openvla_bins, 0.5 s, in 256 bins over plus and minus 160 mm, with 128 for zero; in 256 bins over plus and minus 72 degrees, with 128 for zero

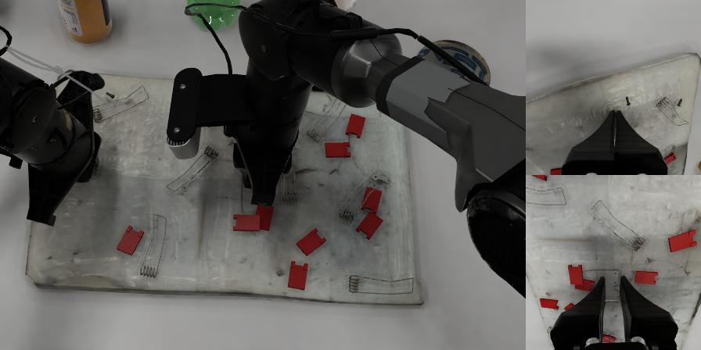R -8 -6 751, -14 50 86, 4 -86 51, 16. L -184 -11 755, 5 20 98, 24 -95 18, 0. Camera 710, 7 -44 -89

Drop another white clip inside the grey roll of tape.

127 133 138 128 128 128 34 128 128 128 128 128 128 0
